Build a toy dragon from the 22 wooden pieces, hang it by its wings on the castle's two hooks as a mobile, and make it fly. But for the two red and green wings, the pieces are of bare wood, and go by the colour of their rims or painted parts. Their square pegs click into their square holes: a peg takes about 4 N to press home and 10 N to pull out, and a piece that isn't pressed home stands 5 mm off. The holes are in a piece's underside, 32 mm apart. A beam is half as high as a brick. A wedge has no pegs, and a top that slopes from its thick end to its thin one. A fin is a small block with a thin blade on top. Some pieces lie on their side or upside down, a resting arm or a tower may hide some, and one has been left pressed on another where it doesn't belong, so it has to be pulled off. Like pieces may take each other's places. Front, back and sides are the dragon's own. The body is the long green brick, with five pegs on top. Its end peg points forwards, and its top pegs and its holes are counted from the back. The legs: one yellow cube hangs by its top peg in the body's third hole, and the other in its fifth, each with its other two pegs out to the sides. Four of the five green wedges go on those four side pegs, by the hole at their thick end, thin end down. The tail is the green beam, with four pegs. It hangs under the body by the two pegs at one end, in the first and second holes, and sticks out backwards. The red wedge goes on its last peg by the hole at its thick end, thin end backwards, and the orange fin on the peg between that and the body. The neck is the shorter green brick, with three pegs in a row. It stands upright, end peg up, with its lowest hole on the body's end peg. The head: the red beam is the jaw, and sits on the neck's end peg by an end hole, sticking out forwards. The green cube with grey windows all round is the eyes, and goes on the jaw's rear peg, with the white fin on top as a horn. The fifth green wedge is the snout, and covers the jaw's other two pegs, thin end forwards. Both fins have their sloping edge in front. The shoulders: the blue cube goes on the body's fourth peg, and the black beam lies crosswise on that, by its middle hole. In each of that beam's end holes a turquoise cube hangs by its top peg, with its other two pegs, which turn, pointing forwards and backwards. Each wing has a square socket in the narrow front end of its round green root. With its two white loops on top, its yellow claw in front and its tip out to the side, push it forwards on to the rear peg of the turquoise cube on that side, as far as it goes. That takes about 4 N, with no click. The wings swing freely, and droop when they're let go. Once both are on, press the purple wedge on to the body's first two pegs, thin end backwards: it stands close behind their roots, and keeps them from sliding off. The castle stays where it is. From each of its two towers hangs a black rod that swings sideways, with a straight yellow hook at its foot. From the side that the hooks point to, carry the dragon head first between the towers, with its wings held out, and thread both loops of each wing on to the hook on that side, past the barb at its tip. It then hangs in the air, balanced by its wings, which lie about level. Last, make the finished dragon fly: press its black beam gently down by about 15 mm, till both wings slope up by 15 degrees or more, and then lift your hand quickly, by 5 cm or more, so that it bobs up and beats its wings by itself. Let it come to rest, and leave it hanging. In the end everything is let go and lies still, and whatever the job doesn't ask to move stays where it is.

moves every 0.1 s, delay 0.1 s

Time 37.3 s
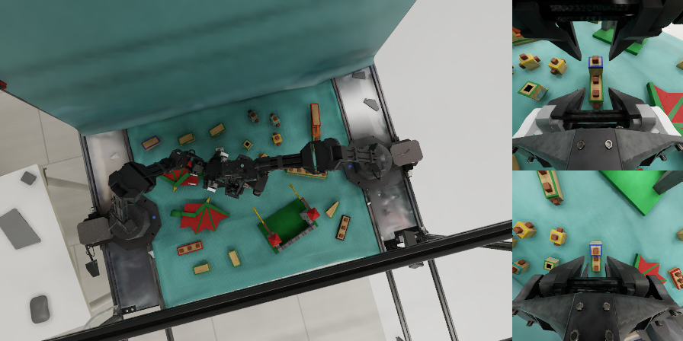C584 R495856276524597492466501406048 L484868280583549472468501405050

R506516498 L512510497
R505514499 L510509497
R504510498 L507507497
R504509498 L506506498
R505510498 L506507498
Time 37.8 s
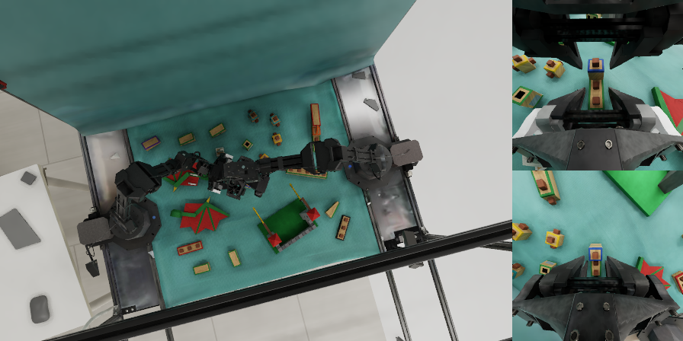C584 R496860276524597492466501406048 L488870279583549473468501405050

R505512499 L507508497
R504511498 L507508496
R504508498 L505506497
R503506499 L503505499
R503505499 L501504500
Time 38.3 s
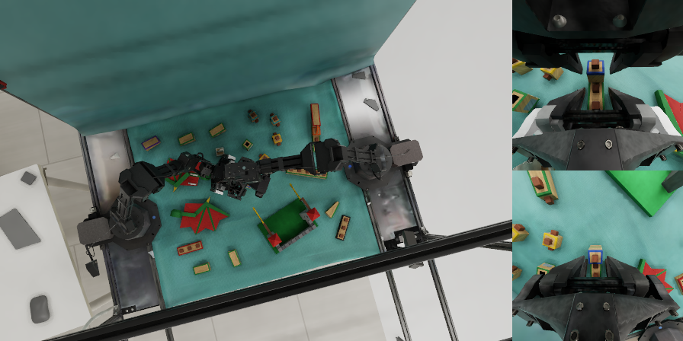C584 R496862276524597492466501406048 L490872278583549472468501405050

R503505499 L501503499
R503505499 L501503499
R503504499 L500504499
R502503499 L500503499
R501503499
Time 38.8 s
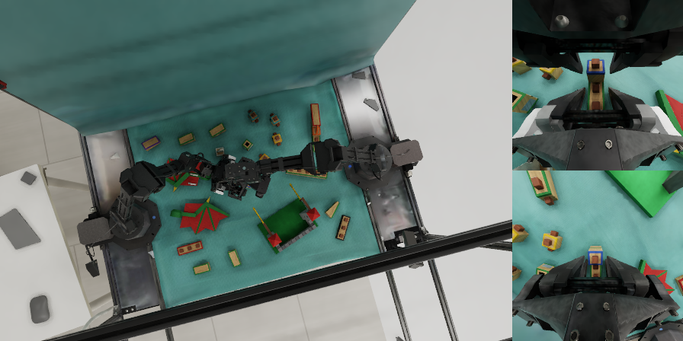C584 R497863276524597492467501406048 L490872278583549472468500405050

R501503500
R501503500
hold
hold
R500501500500500500460 L500500500500500500460
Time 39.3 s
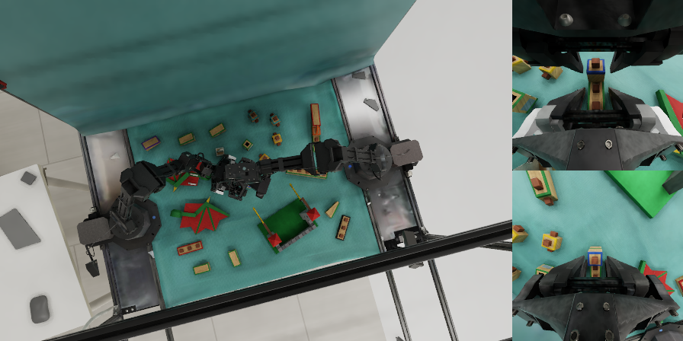C584 R497863276525597492467501406048 L490873278583549472468500405050

R500502501500500500460 L500500500500500500460
R500501501500500500465 L500500500500500500464
R501501500500500500470 L500500500500500500470
R500500500500500500470 L500500500500500500470
R500500501500500500470 L500500500500500500470
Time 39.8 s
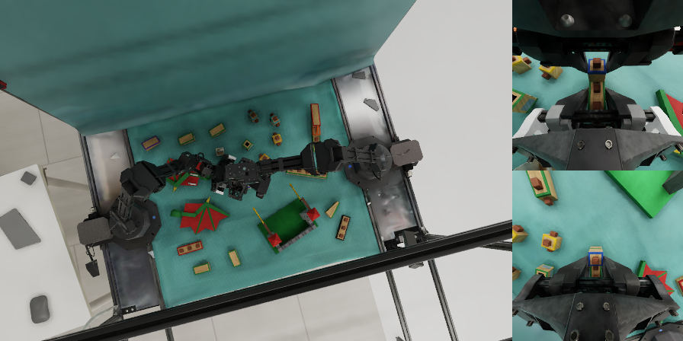C584 R497863276524597492467501406030 L490873278583549472468500405031

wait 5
R500499500 L498505500500500502490
R499496500 L495509500500499504490
R499493500500500501490 L493513500501499505490
R498490499 L491517500501499506490
R498487500 L489520501501499508490
R497484499499500502490 L487523500501498509490
R496480499499500503490 L486524500501498509490
R496476498498500503490 L486524499500499509490
R496474497498500503490 L486524499500499509490
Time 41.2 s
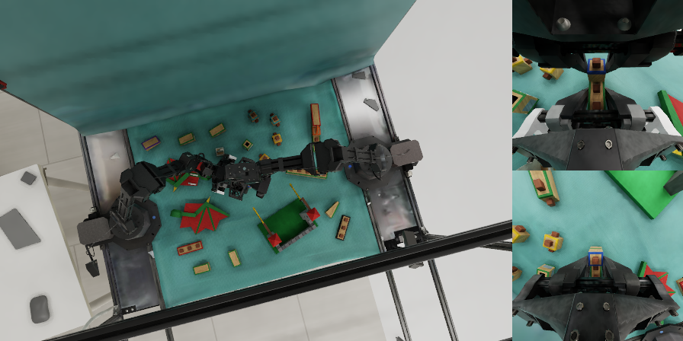C584 R498863276525596493467502405030 L491873278582550474469501405031

R495472498498500504490 L486523500500499509490
R495473498499501504490 L485523498500499508490
R495478498499501503490 L485524499500499508490
R497480499500501502490 L486522499500499508490
R498481500500501500490 L487520499500499507490
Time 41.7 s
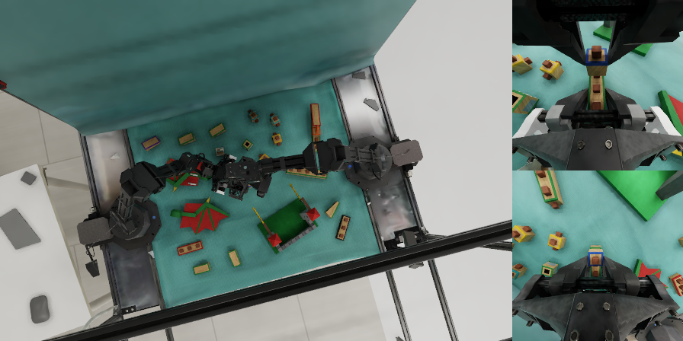C584 R498857276525596492468501405030 L491873278582551474469501405031

R497483500 L490515498499500505490
R496487500 L493509498499500502490
R496491500 L497502498499500500490
R496492499 L499497498498501498490
R496493500 L498499497
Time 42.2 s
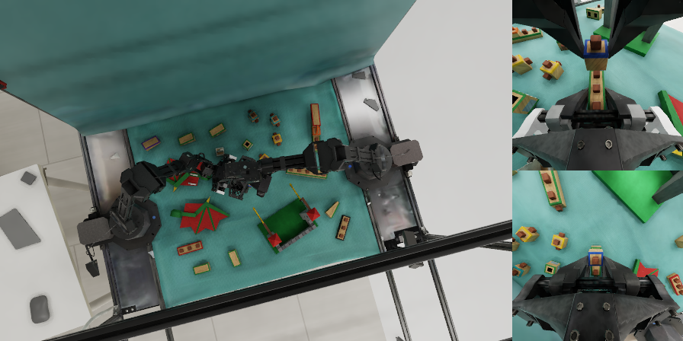C584 R498855276526596492468501405030 L491873278582550473468501405031

R496493499 L498499499
R497494500 L498500500
R498495500 L498500501
R499496500 L498500501
R499497500 L498500501
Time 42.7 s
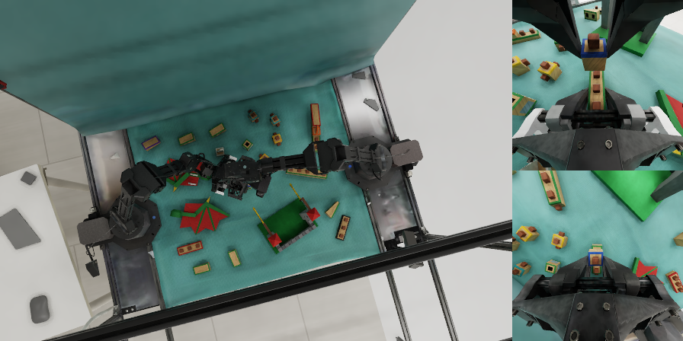C584 R497854276525596492467501406030 L491873277582549472467501406031

R499497500 L498500502
L498501501
L498500501
hold
hold
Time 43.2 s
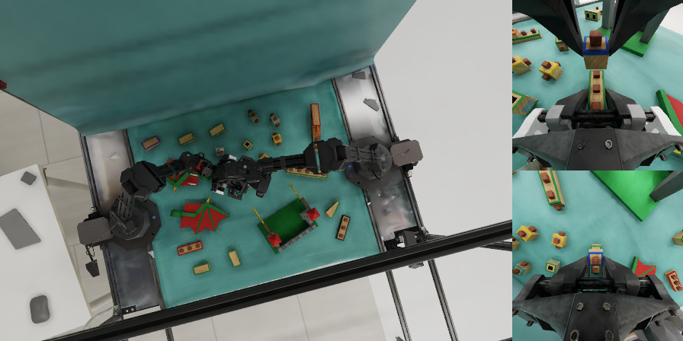C584 R497853276525597492467501406030 L491873277582549472467500405031

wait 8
L500500500500500500517
L500500501500499500517
L500500500500500500514
hold
hold
hold
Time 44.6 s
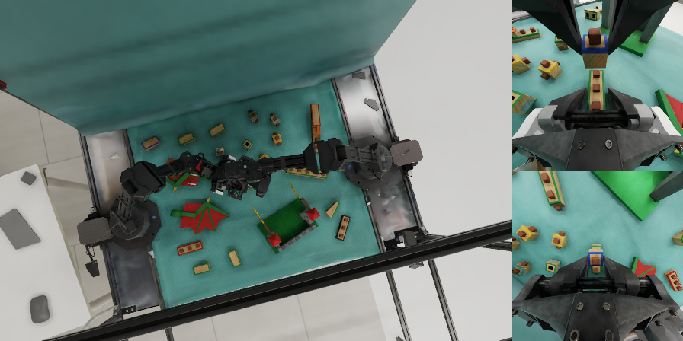C584 R497853276525597492467501406030 L490873277582549472468500405046

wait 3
R503495507 L493494504
R507490512500501500490 L485489506
R516491525500502500490 L477478508502499502500
R524495537500503499490 L474469508503498505500
R533500546500505499490 L482462504507496508500
R539502549501505499490 L491459500511494510500
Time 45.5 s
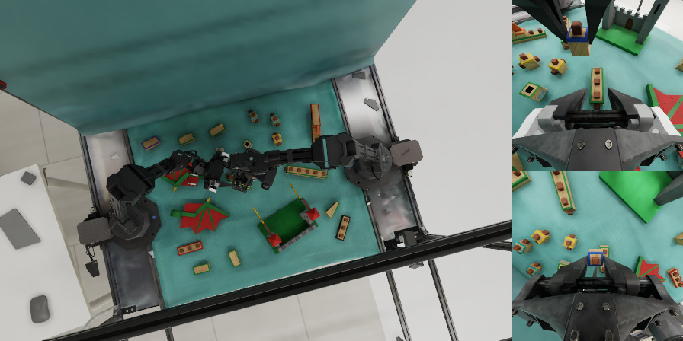C584 R504848286523597491464500407030 L482863281580554476471500404046

R545506546501505499490 L498453499514490508500
R550508542500504499490 L501449498515488505500
R553513542500504499490 L500443502515485500500
R554518543500505498490 L500438506516482495500
R554525546500507498490 L501440517517476491500
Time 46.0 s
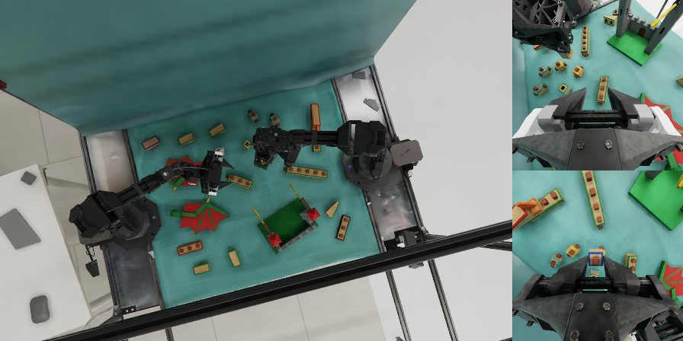C584 R524849305521597490457499410030 L482839282580560505492518402046

R554530547500507497490 L503444526518471488500
R550534539500507497490 L490461528514466491500
R533526522500504497490 L488481517507477495500
R517517508499501497490 L492496507502489499500
R508511499499499497490 L498502502500497500500
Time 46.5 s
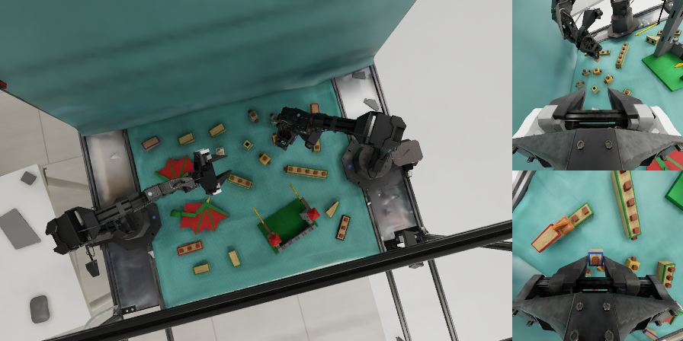C584 R539857319519597489450500414030 L480823290577547543529534411046

R507510499499499497490 L500503501
R507510498499500497490 L501502500
R506509498499500497490 L501503500
R505508499499499497490 L501503500
R503507499
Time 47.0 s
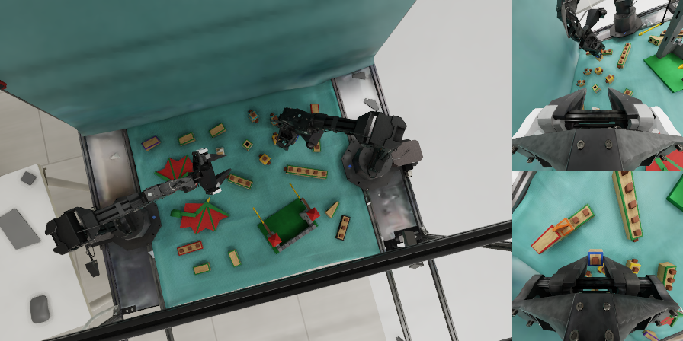C584 R541858319520597488450500413030 L479823290577547543530534411046

R502505500 L501503500
R501503500
hold
hold
hold
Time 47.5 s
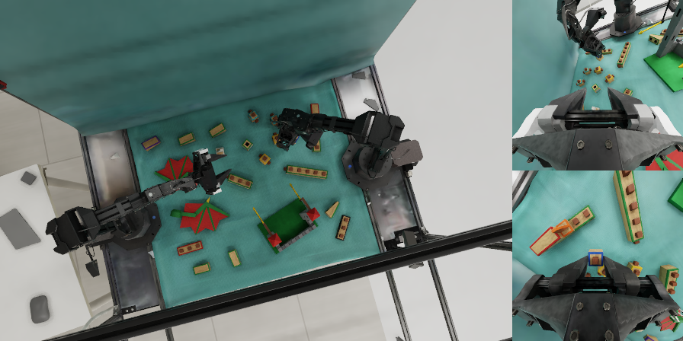C584 R541859319522597488451500413030 L479824290577548543530534411046

hold
R505501504500501500490
R511502507500502500490
R512508508
R510514508501503501490
R505514505
R502513503
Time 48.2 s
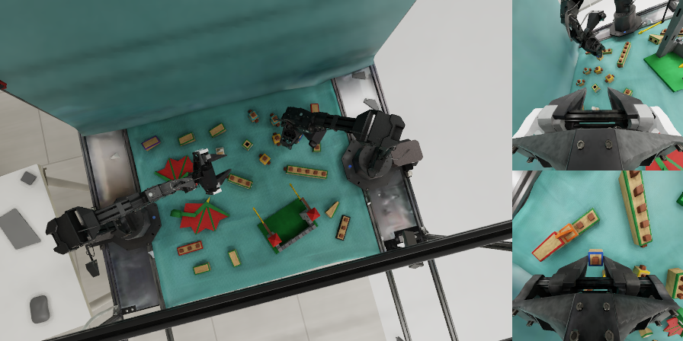C584 R545864321521597487448500414030 L479824290577548543530534411046

R501508502
R501504501
hold
hold
hold
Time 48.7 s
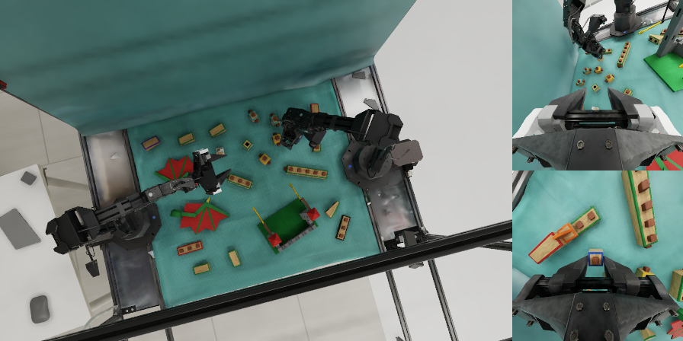C584 R545866321521597488448500414030 L479824290577548543530534411046

R502505502
R502508501
R502509501
R501509501500499500490
R501506501
R501506501
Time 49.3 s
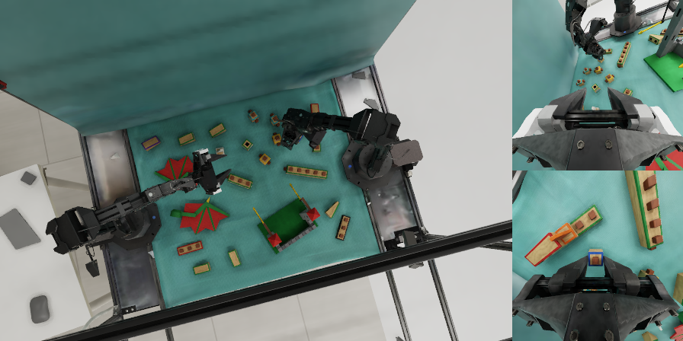C584 R546869322521597488449500414030 L479824290577548543530534411046

R500506501
R501507501
R501505500
R501502500
hold
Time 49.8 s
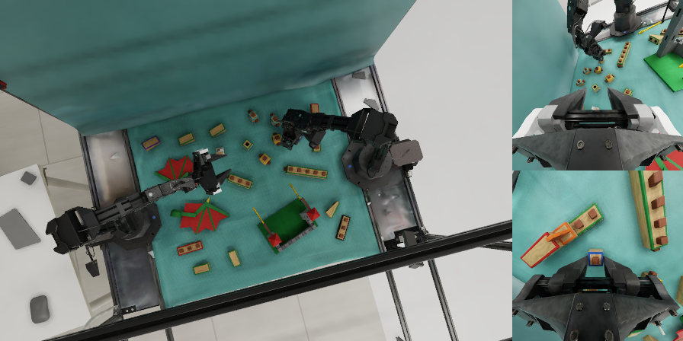C584 R546871322521597488449500414030 L479824290577548543530534411046

hold
R501501500500501499520
R501501500500501499520
R500500500500501500516
hold
hold
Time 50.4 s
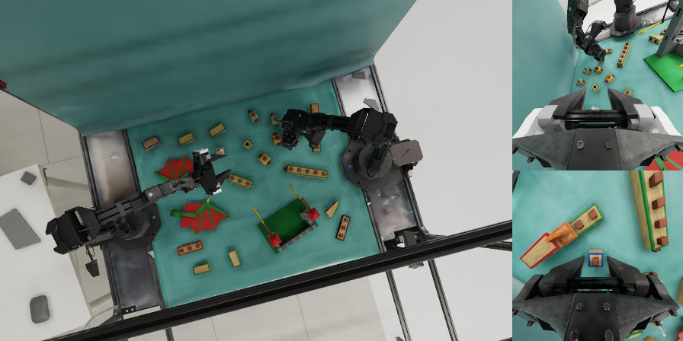C584 R546871322522597488449500414049 L479824290577548543530534411046

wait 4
R497490502
R495480504
R495461503
R497447501
R512438494502501502500
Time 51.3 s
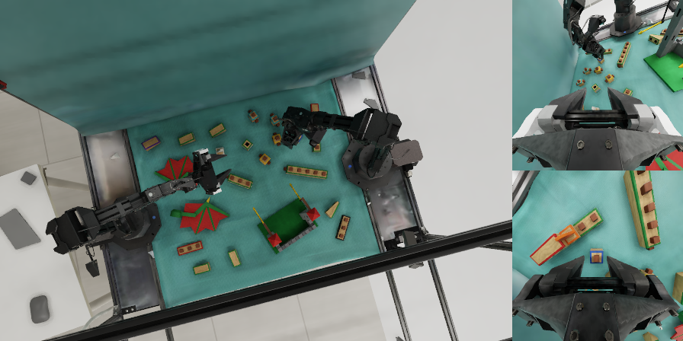C584 R546862322523596487448500414049 L479824290577548543530534411046

R525436487
R537439482502502500500
R545445478502502499500
R549451475502501499500
R552456474502501499500
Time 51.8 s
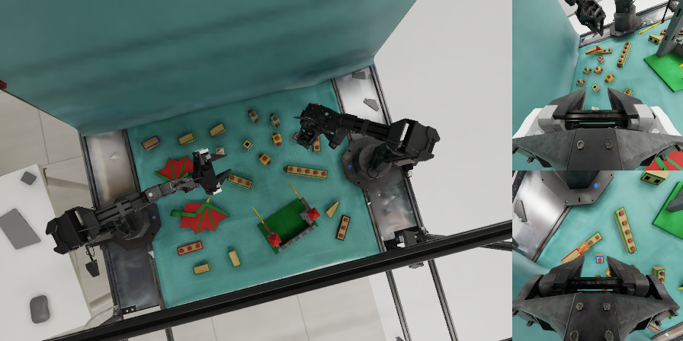C584 R562835315521597489444503417049 L479824290577548543530534411046

R539469467505507497500
R524481460508514495500
R509493456511517495500
R502498456512518495500
R501501456513518497500
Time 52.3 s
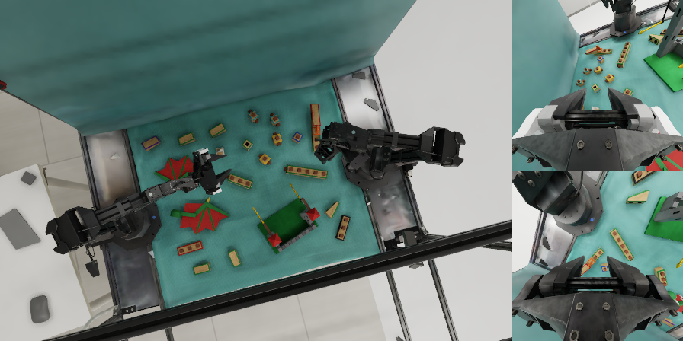C584 R573826298523597497425516436049 L479824290577548543530534411046

R503502457513518498500
R506502457513518499500
R509502458513519500500
R513501459512518502500
R516501460512518504500
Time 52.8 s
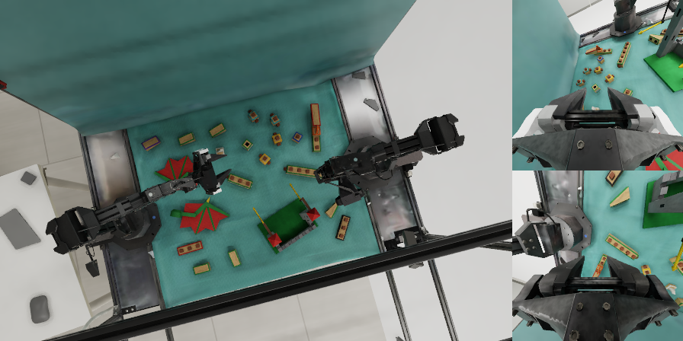C584 R576826280524597509408525471049 L479824290577548543530534411046

R520501462512518505500
R523501463512518506500
R526501465511518507500
R529500467510519509500
R530501469509519510500
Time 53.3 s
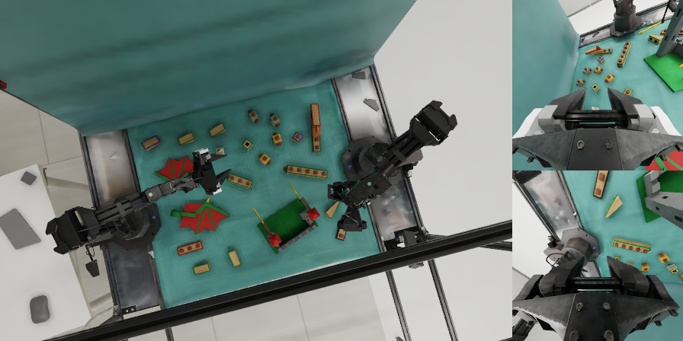C584 R586827266518596519402516510049 L479824290577548543530534411046

R531503468508518511500
R515518457505512508500
R498531446502506505500
R486543442500504504500
R483549442500503503500
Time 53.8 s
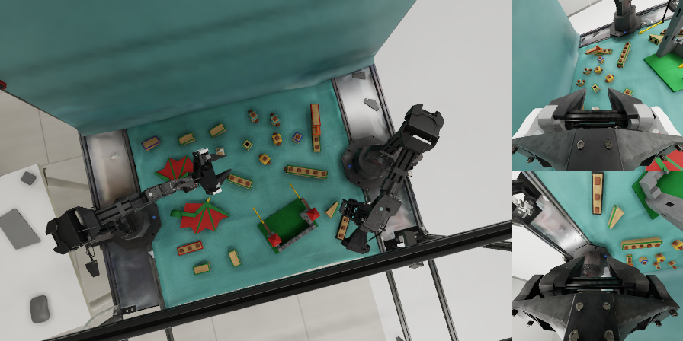C584 R591836249512596526405503532049 L479824290577548543530534411046

R487550448
R489549453499501502500
R492543464
R495538472
R498528482
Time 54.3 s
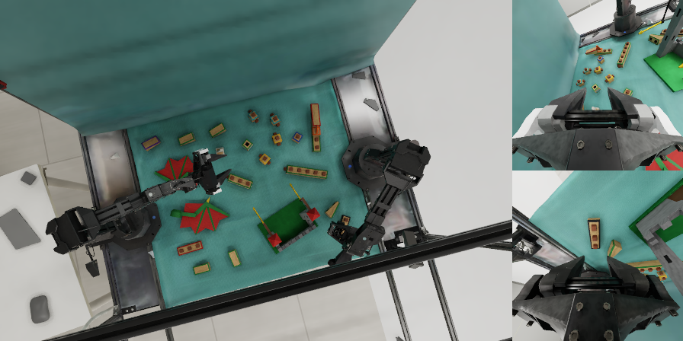C584 R587858233511596527406501535049 L479824290577548543530534411046

R500521488
R501512492
R502506495
R502502496
R503502497
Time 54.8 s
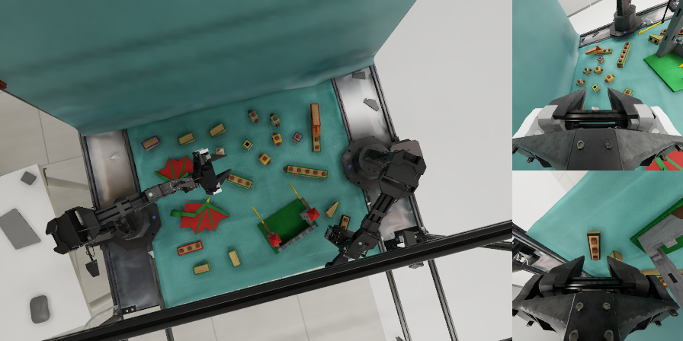C584 R586862231510596525406501535049 L479824290577548543530534411046

R503501497
R502502497
R501501498
hold
hold
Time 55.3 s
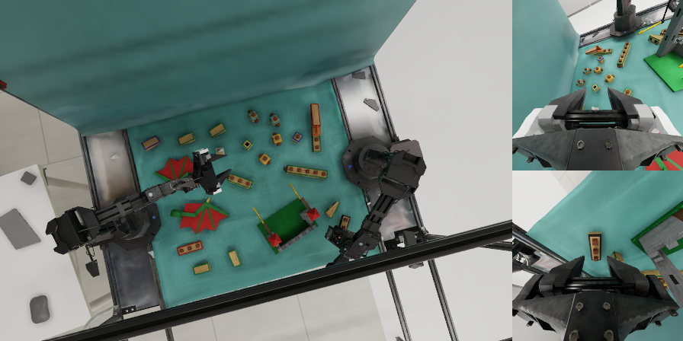C584 R586863230510596525406501534049 L479824290577548543530534411046

hold
R502509503500499501500
R504520507500498501500
R504527510
R503528510
R503523508
R502519507
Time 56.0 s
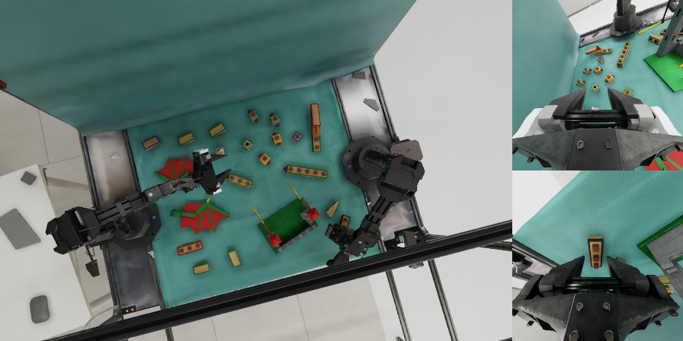C584 R588873233509596525405500532049 L479824290577548543530534411046

R501511505
R501505504
R501502503
R500501502
R500501502
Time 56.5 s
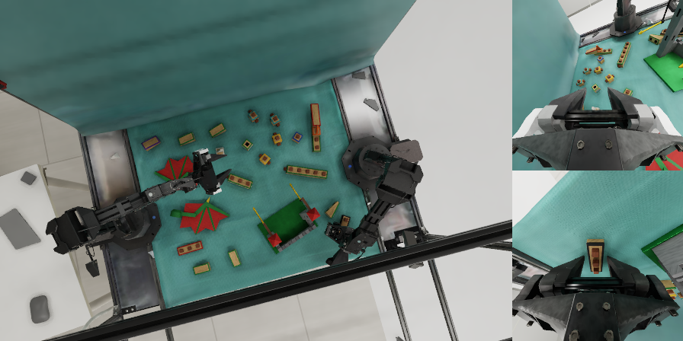C584 R588875234509596525405500532049 L479824290577548543530534411046

R500501502
R500500502
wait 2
R500500501500499500460
R500500501500499500460
R500500500500499500465
R499500499500500500470
R500500499500500500470
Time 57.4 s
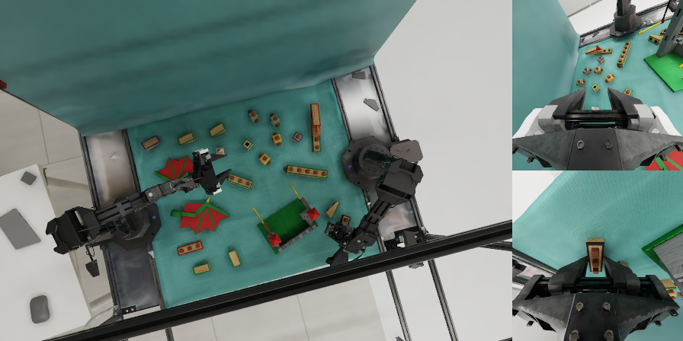C584 R588875234509596525405500532030 L479824290577548543530534411046

R500500500500500500470
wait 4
R500489500
R500479500
R499458500
R498443500
R499430506497500501490
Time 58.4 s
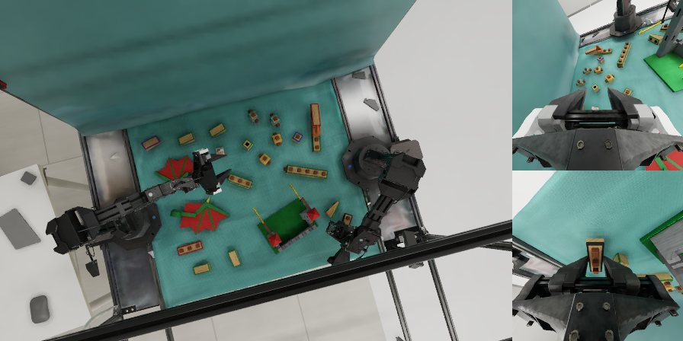C584 R589865236509596528405500532030 L479824290577548543530534411046

R500425512
R502423519497501501490
R503424525
R501430533498502501490
R497434537498503501490
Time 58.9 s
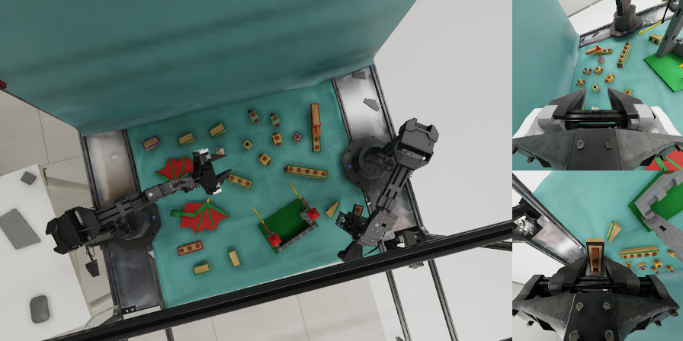C584 R591834246509596526405500531030 L479824290577548543530534411046

R478458538497505501490
R461478536496506501490
R452492539497507501490
R454497543498507501490
R460499547499507502490
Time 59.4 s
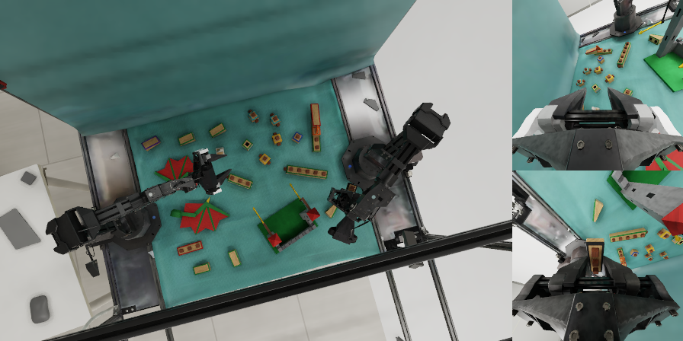C584 R577823264510597522407501537030 L479824290577548543530534411046

R466500551500507501490
R473500555500506501490
R478500557500506501490
R484500560501507501490
R490500561501507500490
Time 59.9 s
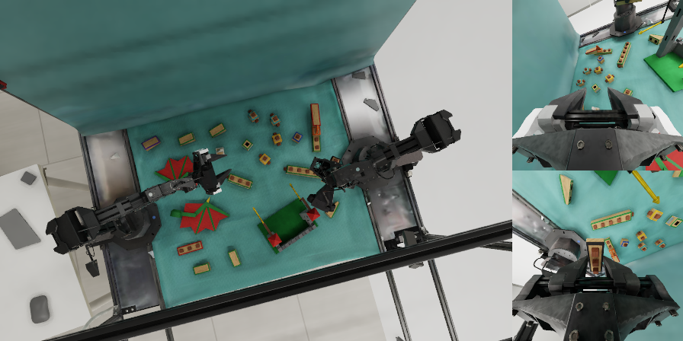C584 R565822289510597521410500543030 L479824290577548543530534411046

R498500561502506499490
R504500562502506499490
R492516554502506499490
R477532546502505499490
R465549534501503498490
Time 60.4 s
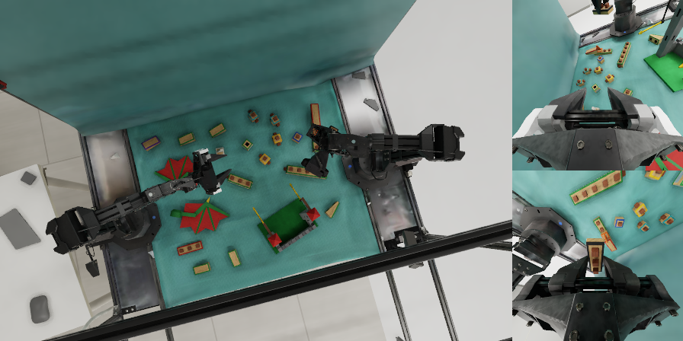C584 R562827314512597523414499550030 L479824290577548543530534411046

R460557527
R464560522
R470559520
R481551515
R488545511
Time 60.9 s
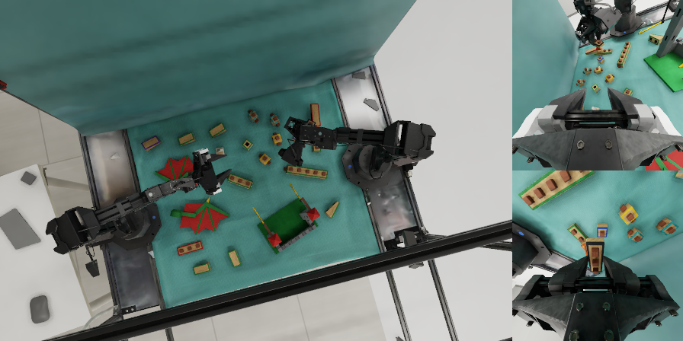C584 R547851323513596523413500550030 L479824290577548543530534411046

R494534506
R498526504
R500514502
R501507502
R501503502
